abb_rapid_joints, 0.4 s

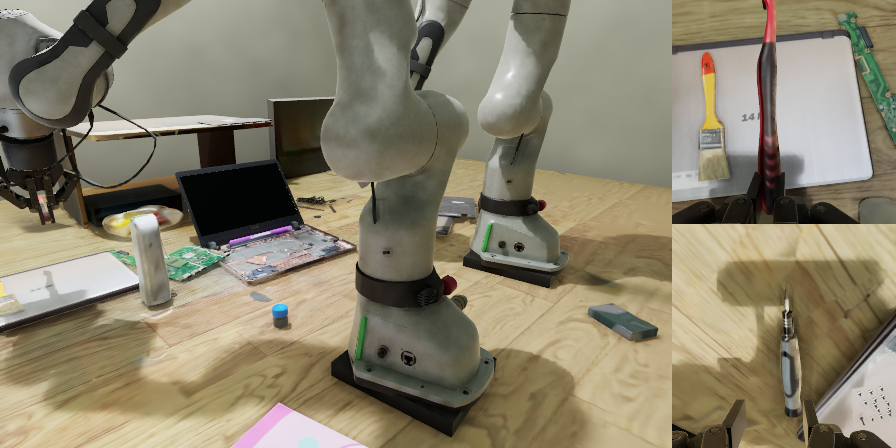R joints -3 -5 16 -162 -14 133 -20, 255 -242 80, -32 -28 -91, 69 -72 -2, 45. L joints -4 21 30 -113 -34 140 62, 619 504 193, 29 -10 -95, -25 -97 2, 12. Camera -290 772 437, 58 -74 -32, -79 -62 0
T_ROB_R: MoveAbsJ [-3.1,-5.3,15.6,-162.4,-14.2,133.4,-19.6], vmax, fine, tool0;
T_ROB_R: g_MoveTo 45.0;
T_ROB_L: MoveAbsJ [-3.8,20.8,29.6,-113.4,-33.8,139.9,62.0], vmax, fine, tool0;
T_ROB_L: g_MoveTo 11.6;

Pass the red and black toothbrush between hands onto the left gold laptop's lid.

T_ROB_R: MoveAbsJ [-3.3,-7.5,15.3,-163.9,-17.0,133.7,-20.5], vmax, fine, tool0;
T_ROB_R: g_MoveTo 44.8;
T_ROB_L: MoveAbsJ [0.4,30.8,24.9,-109.9,-41.4,146.6,65.1], vmax, fine, tool0;
T_ROB_L: g_MoveTo 0.0;
